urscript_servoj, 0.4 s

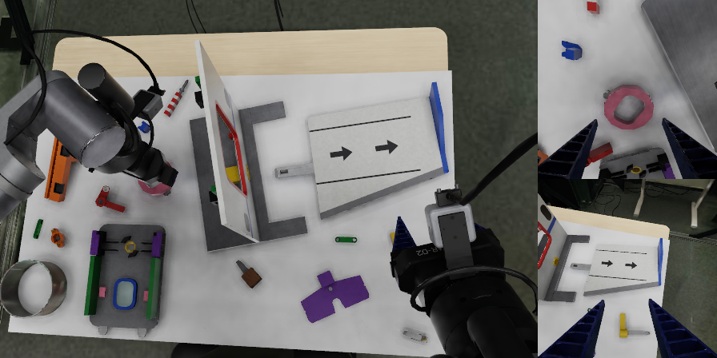R joints 48 -55 -4 -138 -32 24 -78, 245 -319 200, 72 19 -67, 26 -97 0, 56. L joints -37 21 -38 -77 32 87 69, 339 125 42, 1 0 -100, -35 -94 0, 82. Camera 155 -203 856, 21 13 -97, 3 -99 -13
servoj([0.8387, -0.9565, -0.0742, -2.4074, -0.5562, 0.4208, -1.3619]) # right
rq_move(117) # right
servoj([-0.6434, 0.3624, -0.6624, -1.3489, 0.5623, 1.5268, 1.2050]) # left
rq_move(53) # left

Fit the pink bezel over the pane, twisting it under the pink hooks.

rq_move(116) # right
servoj([-0.6590, 0.3681, -0.7095, -1.2936, 0.5830, 1.4681, 1.1957]) # left
rq_move(56) # left
